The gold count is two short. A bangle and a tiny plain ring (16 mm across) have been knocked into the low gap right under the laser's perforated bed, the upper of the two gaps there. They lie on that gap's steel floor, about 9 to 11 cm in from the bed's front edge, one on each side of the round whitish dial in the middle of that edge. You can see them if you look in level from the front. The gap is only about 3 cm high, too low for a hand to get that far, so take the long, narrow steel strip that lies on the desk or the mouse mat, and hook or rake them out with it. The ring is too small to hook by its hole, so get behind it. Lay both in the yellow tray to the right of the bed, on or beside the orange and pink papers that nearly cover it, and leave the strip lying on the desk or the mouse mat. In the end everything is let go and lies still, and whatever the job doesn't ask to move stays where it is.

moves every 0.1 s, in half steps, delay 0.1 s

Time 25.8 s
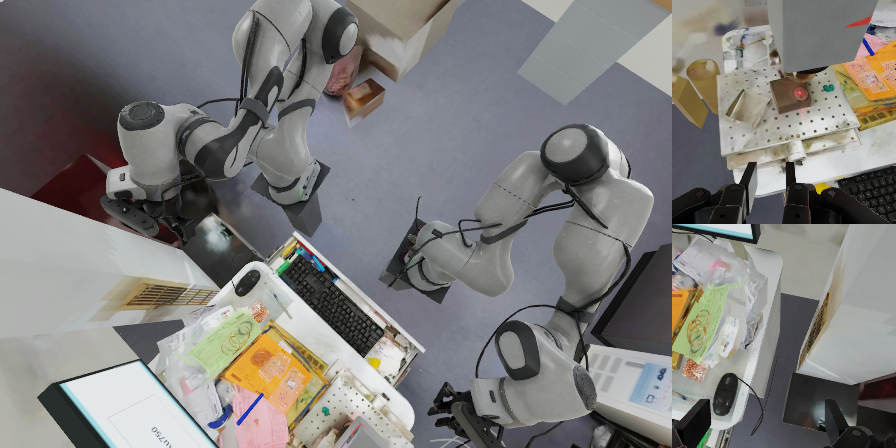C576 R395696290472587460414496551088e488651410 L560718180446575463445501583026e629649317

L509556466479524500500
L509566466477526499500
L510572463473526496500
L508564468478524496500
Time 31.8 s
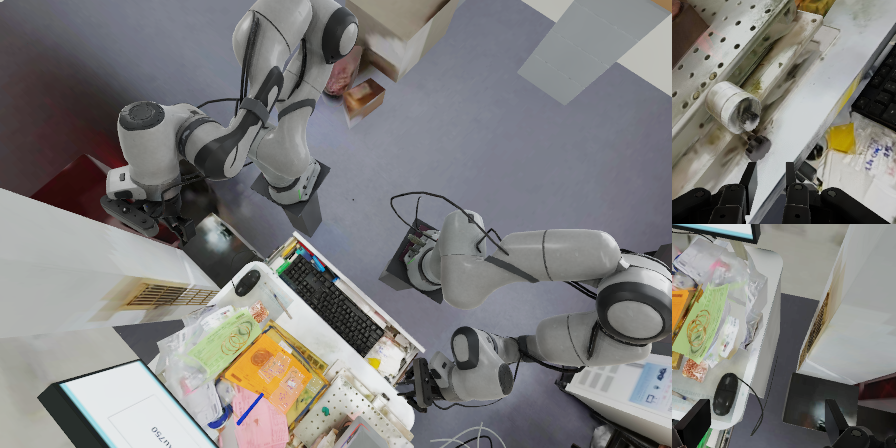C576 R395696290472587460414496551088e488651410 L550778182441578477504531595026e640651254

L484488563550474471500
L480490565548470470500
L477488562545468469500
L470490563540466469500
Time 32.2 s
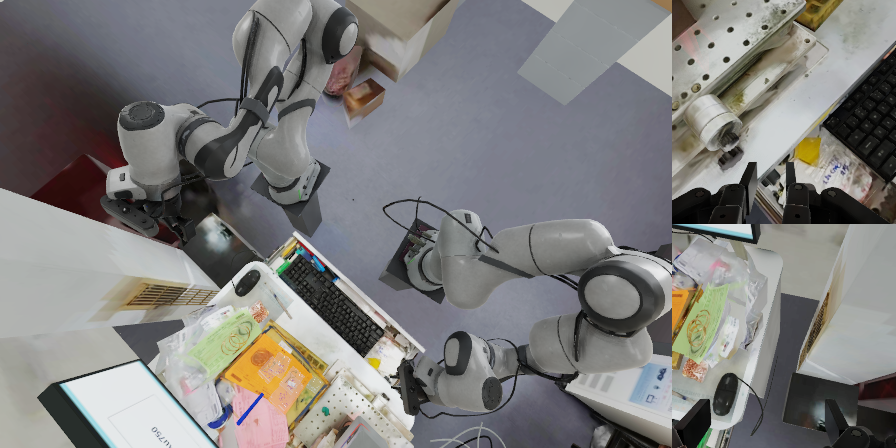C576 R395696290472587460414496551088e488651410 L545775189453588489493509599026e626638256

L468490563538464469500
L463492563533462469500
L460492562530462471500
L455492560524460473500
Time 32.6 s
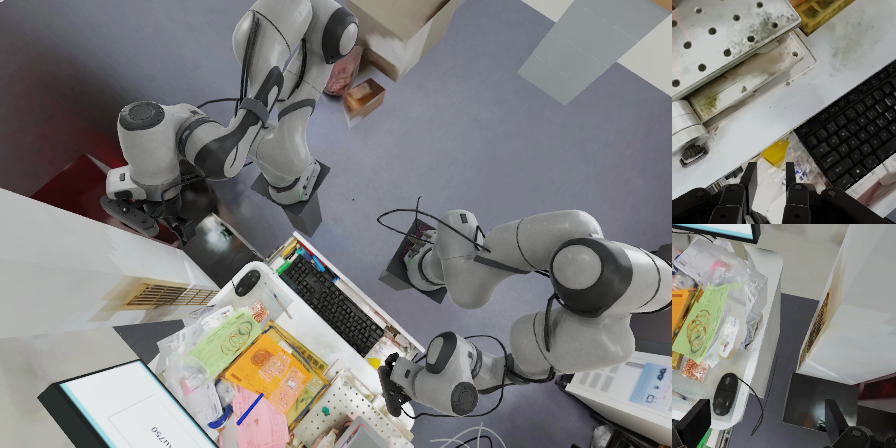C576 R395696290472587460414496551088e488651410 L538772197468595497475494597026e612630260

L452492559523460474500
L449492557519460476500
L447492553515460476500
L444490548513460477500
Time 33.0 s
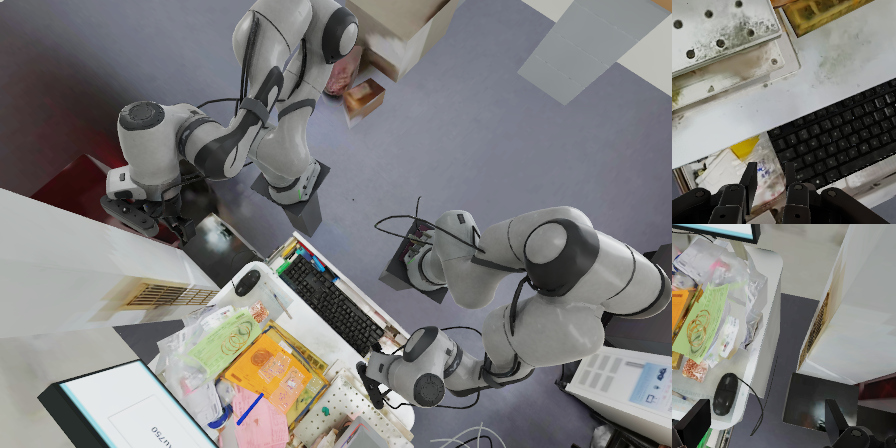C576 R395696290472587460414496551088e488651410 L529772207482598501453490588026e600625263

L440488545510458476500
L438488545507458478500
L433490545505458479500
L431492548503458480500
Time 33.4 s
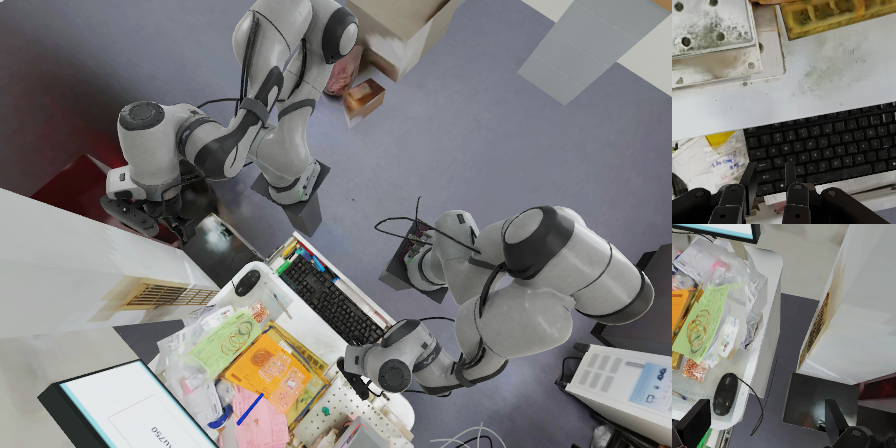C576 R395696290472587460414496551088e488651410 L521771213491600501437494577026e592624264

L425494551501458481500
L421494551499458480500
L419496552497456481500
L416496551495456482500
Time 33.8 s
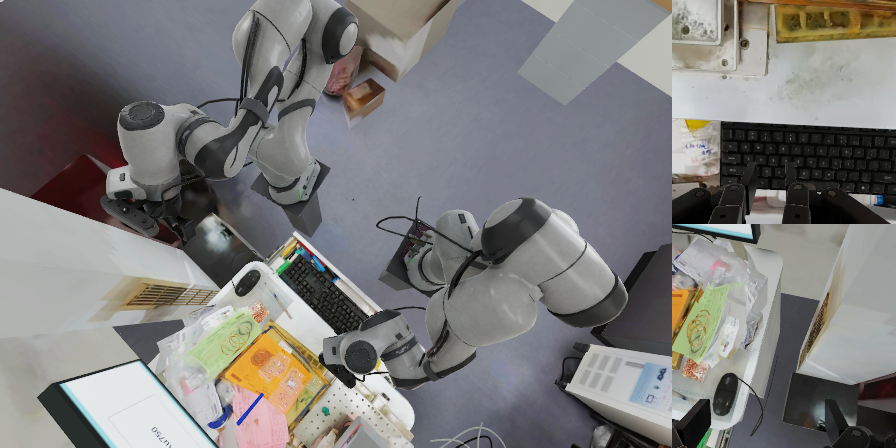C576 R395696290472587460414496551088e488651410 L512772221500600498421501562026e582623265

L415498552493456483500
L413498553492454484500
L409500555492454484500
L407500556490454485500
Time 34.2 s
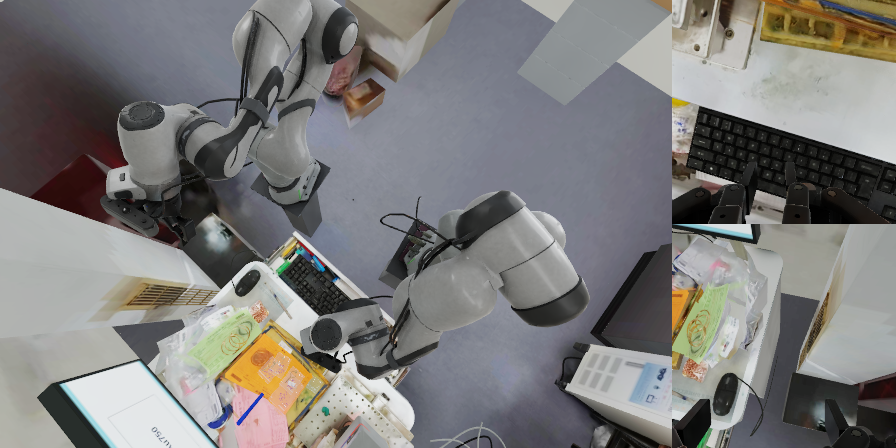C576 R395696290472587460414496551088e488651410 L500773228508599494410510542026e570624267

L406502557489454488500
L428498543493466490500
L429500545491466491500
L427498546489462492500
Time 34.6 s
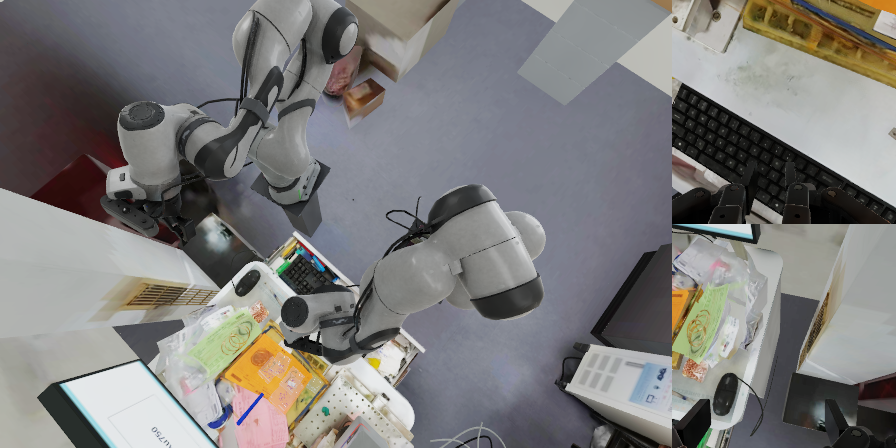C576 R395696290472587460414496551088e488651410 L488775235516598488404518520026e557626271

L437494540492468493500
L428496547490466494500
L422498553488462495500
L434496546491468496500e450522513
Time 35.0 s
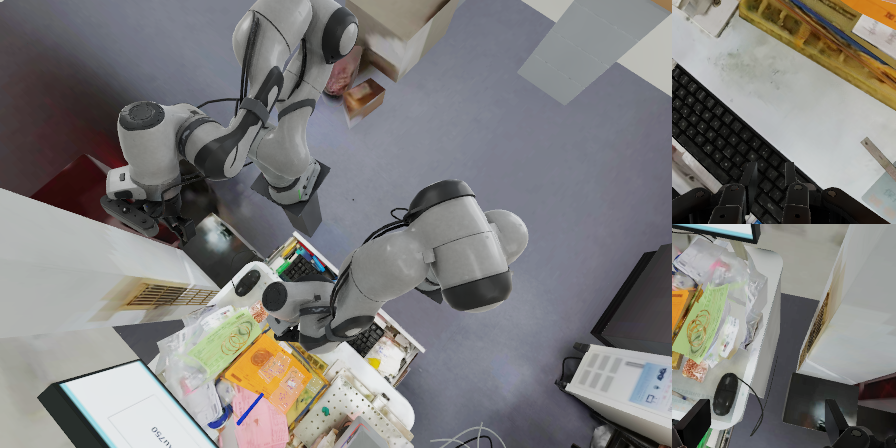C576 R395696290472587460414496551088e488651410 L481776239519597484402520504026e550629273

L428498552488468495500e445528516
L423498552486464496500
L434494537487470498500
L426494539485468497500
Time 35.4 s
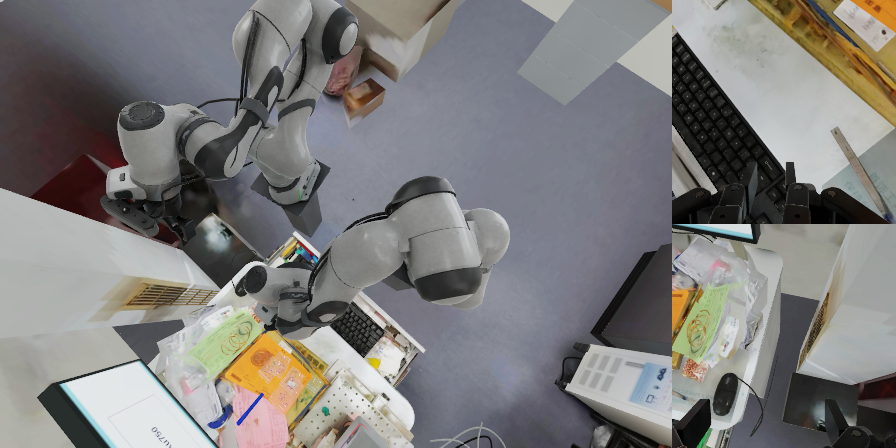C576 R395696290472587460414496551088e488651410 L470778247523595479403520483026e541634277

L421494544480466497500
L433492540485472497500
L425494547481472499500
L420496549479468500500
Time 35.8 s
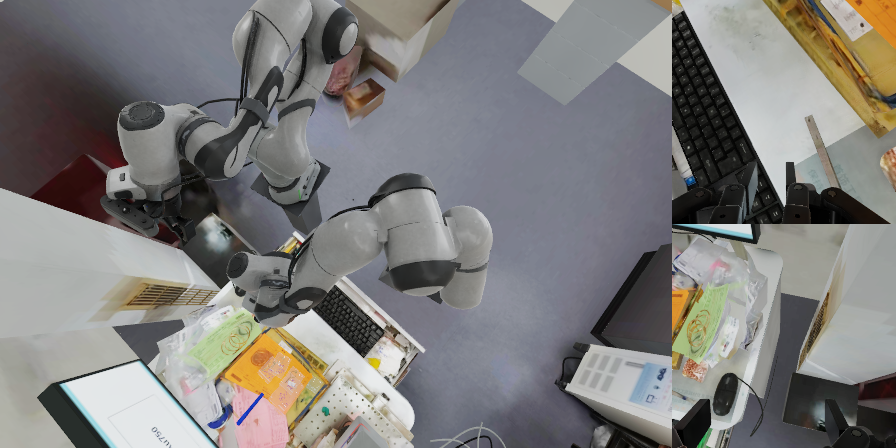C576 R395696290472587460414496551088e488651410 L462779251526593475407518468026e534638280

L431494541482474500500
L425494542480474501500
L429494540479474500500
L431490537479474500500
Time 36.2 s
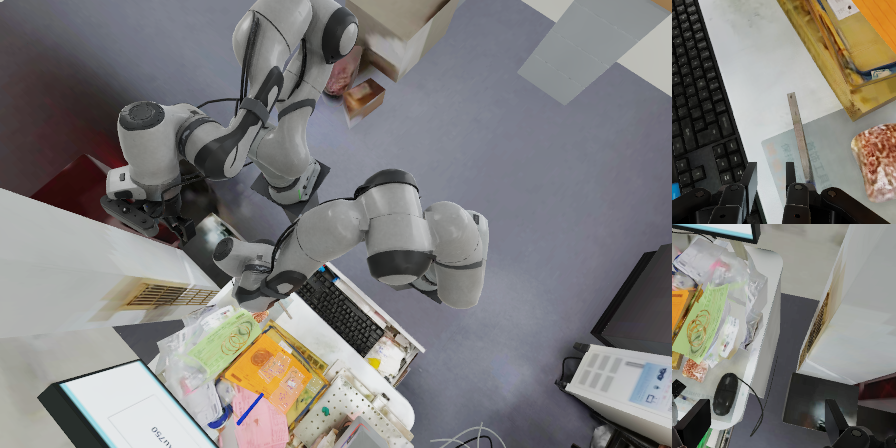C576 R395696290472587460414496551088e488651410 L452781257529590468413511452026e526646286

L447488528486482499500
L452486525488486499500
L459484522488488499500
L463482520489488501500
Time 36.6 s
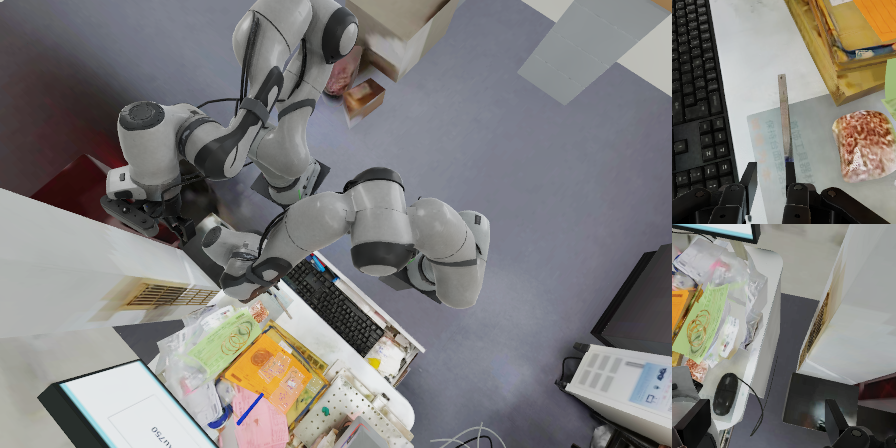C576 R395696290472587460414496551088e488651410 L446783260531588464417506445026e521651289

L467480522491490500500
L471480522493490499500
L475478520493492499500
L476478519495492498500
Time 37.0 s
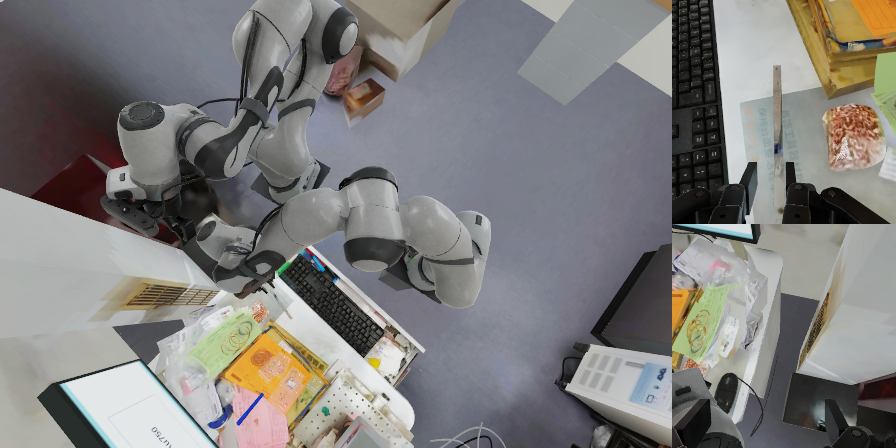C576 R395696290472587460414496551088e488651410 L441783261531586460420501440026e518656292

L476480519495492498500
L478480518495494498500
L484480517496496497500
L491478516
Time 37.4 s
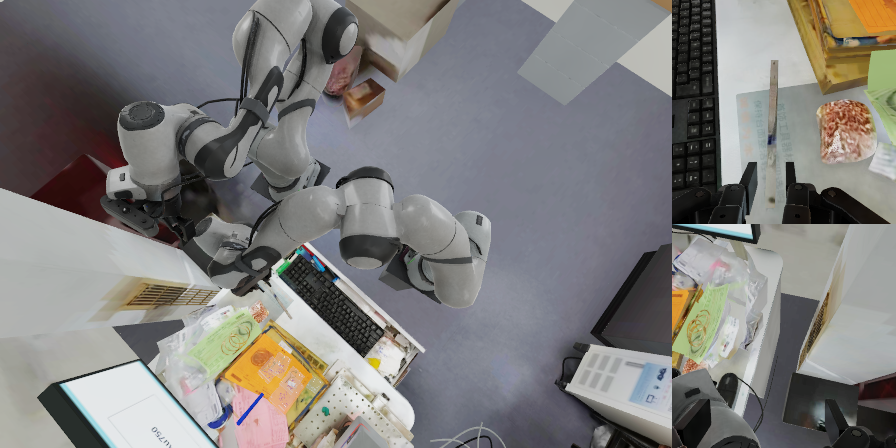C576 R395696290472587460414496551088e488651410 L438784262531585458422498438026e517658293

L494476514
L495474512
L497474511
L498474513
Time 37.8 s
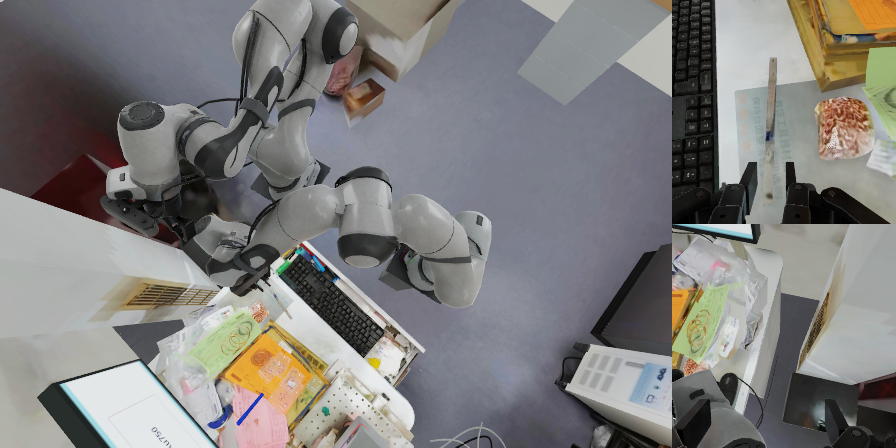C576 R395696290472587460414496551088e488651410 L438784262532585457422498438026e516659293

L498478513
L499486512
L503492510
L506498506
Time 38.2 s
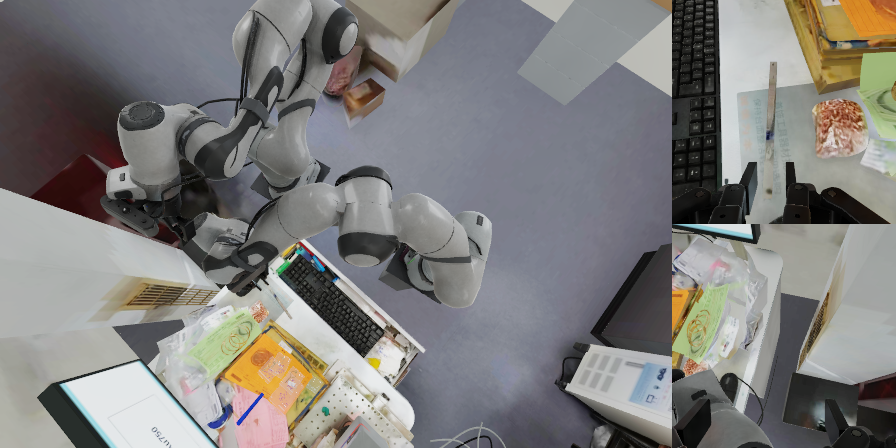C576 R395696290472587460414496551088e488651410 L437781263533584457422498438026e516659294

L505500502
L504500500
L504500500
L503500501
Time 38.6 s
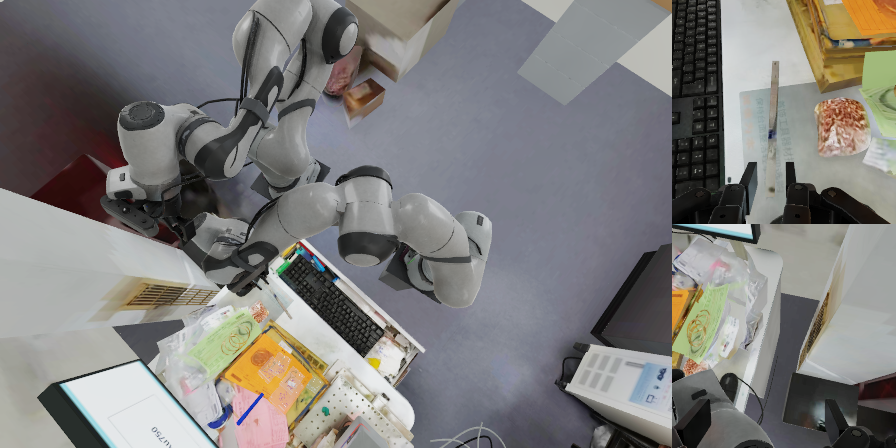C576 R395696290472587460414496551088e488651410 L437781264533584458422499437026e516659294

L504500503
hold
hold
hold
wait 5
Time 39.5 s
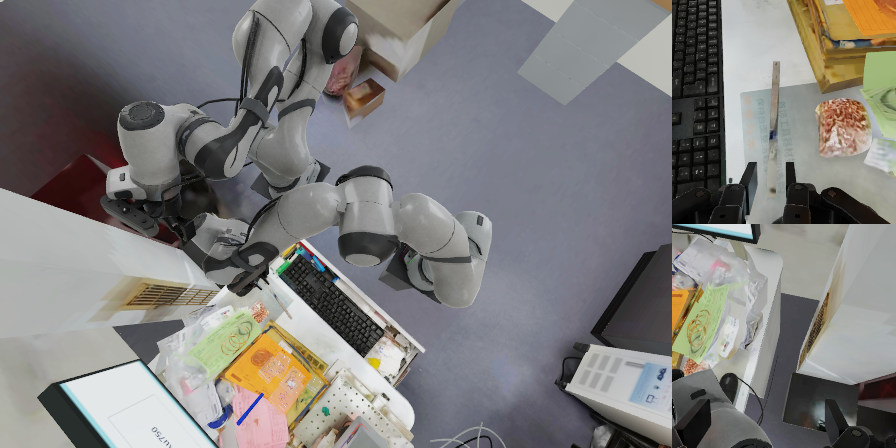C576 R395696290472587460414496551088e488651410 L438781264533585458422500437026e517659294

hold
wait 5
L499520498
L499534498
L499544498501502502500
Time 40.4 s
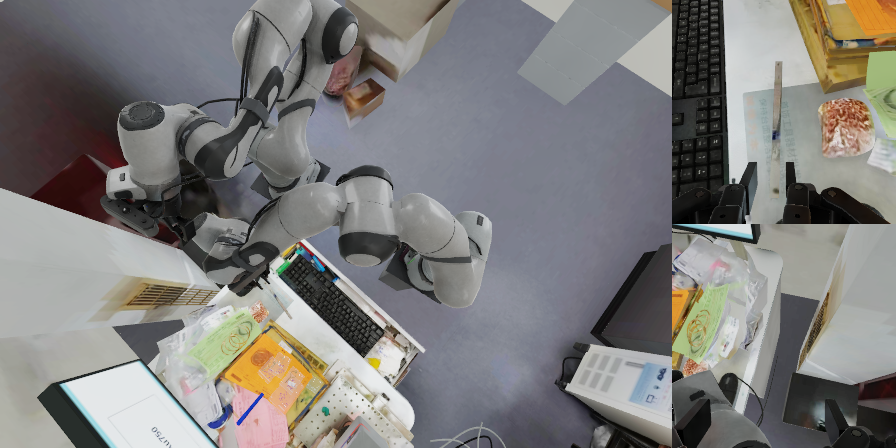C576 R395696290472587460414496551088e488651410 L438781264534585458422500438026e517659294

L495548498
L492546498
L489542497
L489540497
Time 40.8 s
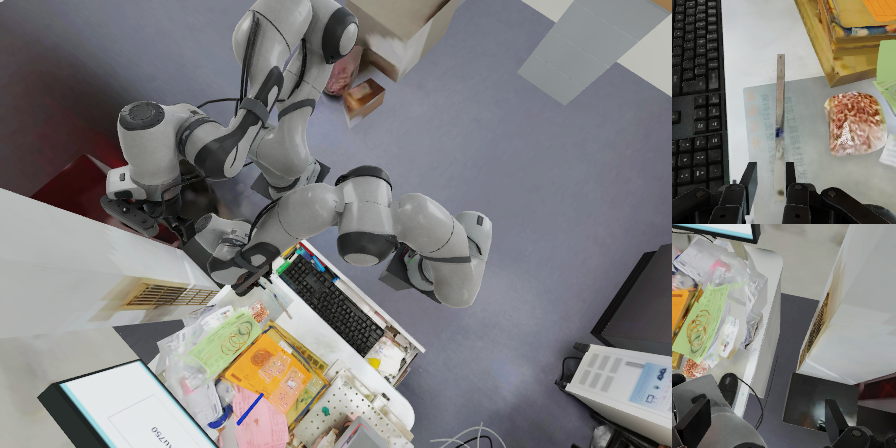C576 R395696290472587460414496551088e488651410 L439786265533585458421501439026e516660294

L489536497
L487534498
L486532496
L486530496
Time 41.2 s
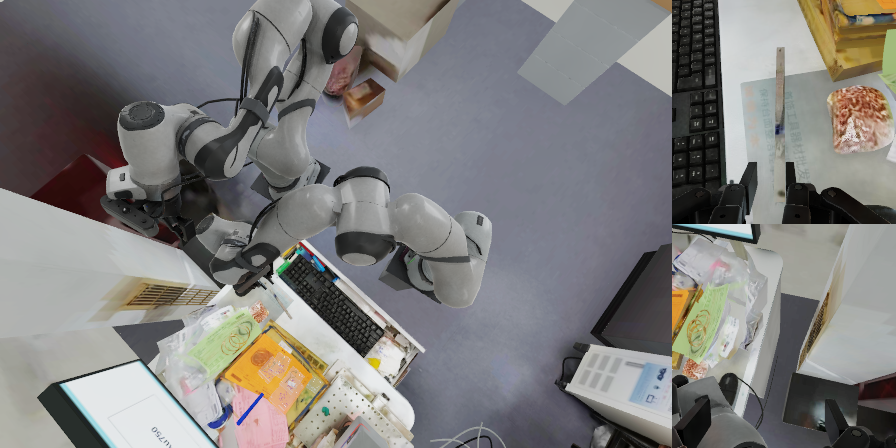C576 R395696290472587460414496551088e488651410 L440788265533585458421501439026e515661295

L486528496
L486524499
L486520499
L486518499
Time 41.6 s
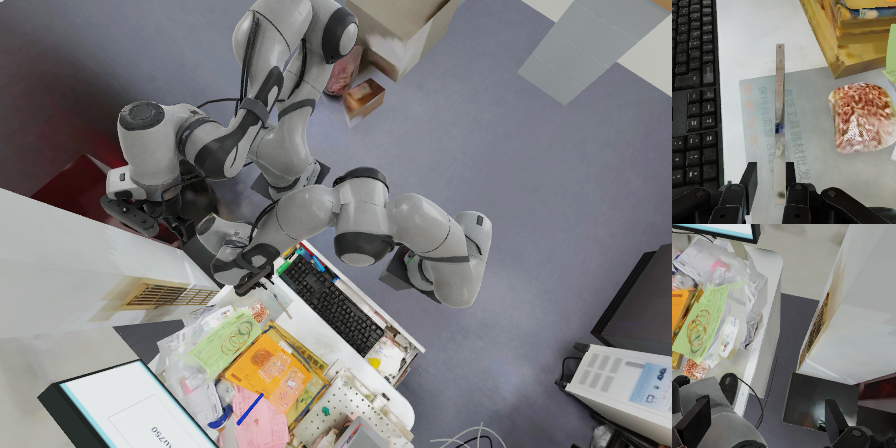C576 R395696290472587460414496551088e488651410 L440790264533585458421501439026e515662295

L485518497
L485516497
L486516499
L487512498
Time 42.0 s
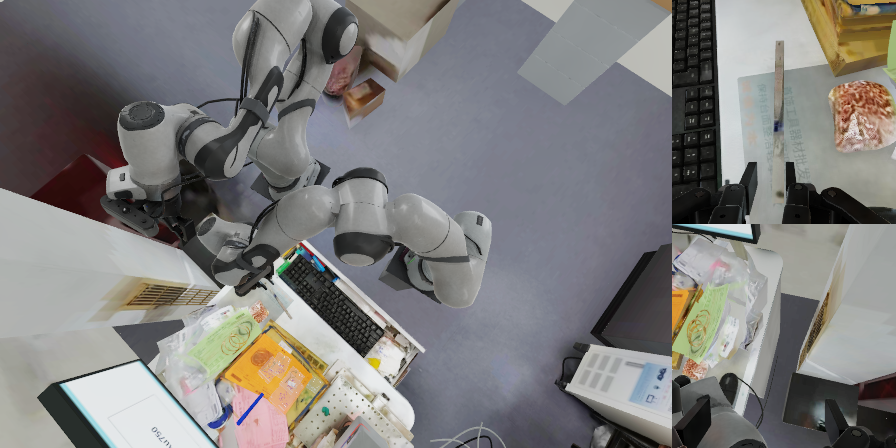C576 R395696290472587460414496551088e488651410 L439791264533585459421500438026e514663294

L488506499
L493506499
L498506501
L501506502
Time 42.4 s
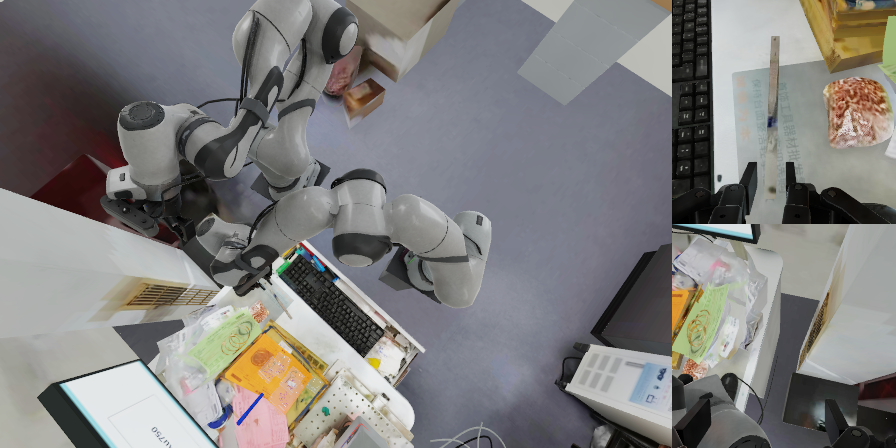C576 R395696290472587460414496551088e488651410 L438791264532585458421499438026e514664294

L503506501
L503506501
L503506501
L503506501
L503506501
L503506501
L503506501
L503506501
L503504501
hold
L503502501499500498474
L503502501499500498474
L503504501499500498477
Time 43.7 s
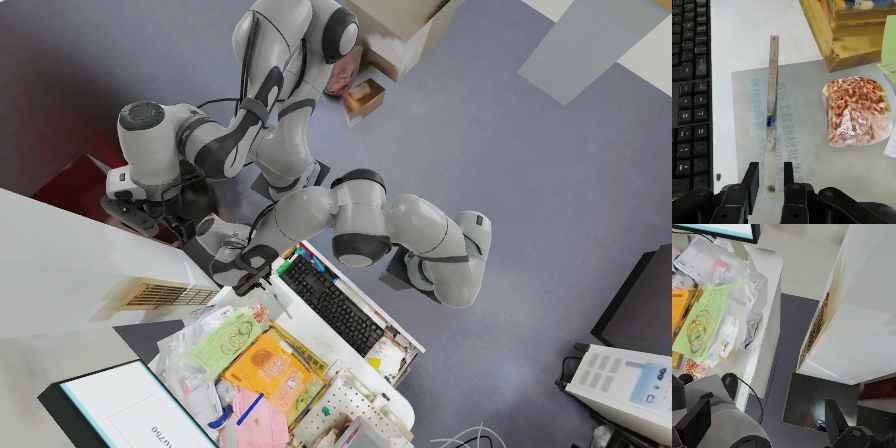C576 R395696290472587460414496551088e488651410 L437791264532585458421499438014e514664294

L504504498499500498487
L504504498499500498492
L504504498499500498492
L504504498499500498492
L504504498
L504504498
L504504498
L504504498
L512474493499504498492
L520442491499510498492
L551410477496524497492
L581378466494540497492
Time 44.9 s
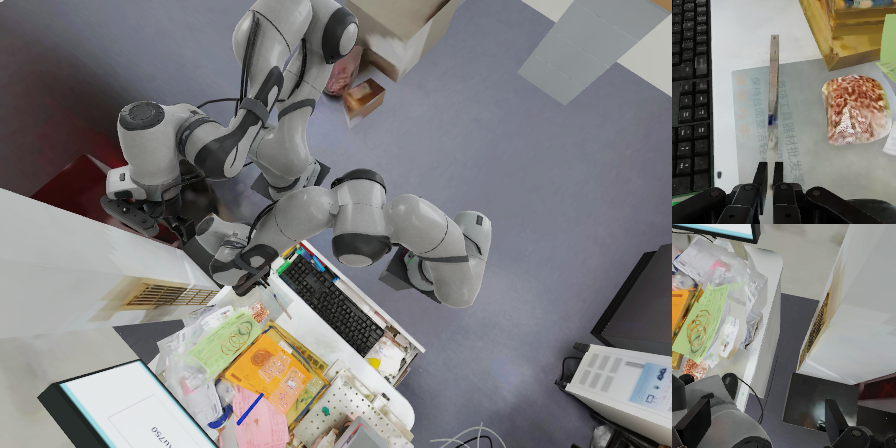C576 R395696290472587460414496551088e488651410 L437790264532585458421499439009e515662294

L615358457494550497492
L606384469498540496492
L623386471503540496492
L634390467505546493492
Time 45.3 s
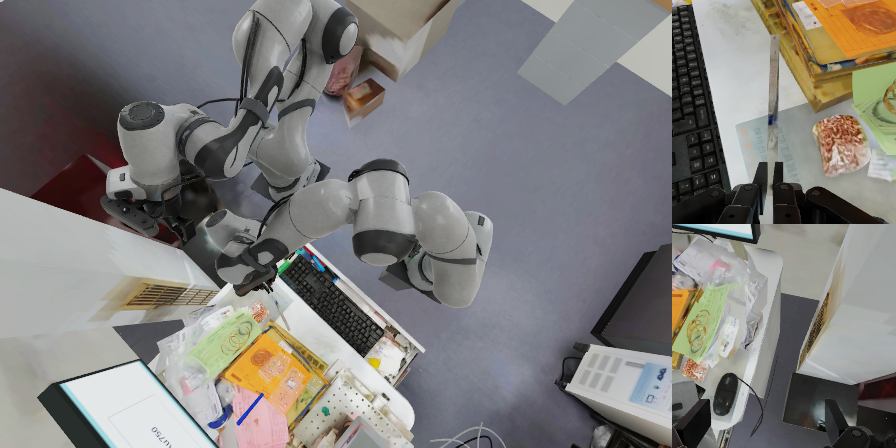C576 R395696290472587460414496551088e488651410 L446774259524583450410499456009e527647292

L612418472503538494492
L622412474508540494492
L632408471511544492492
L649400466515550490492
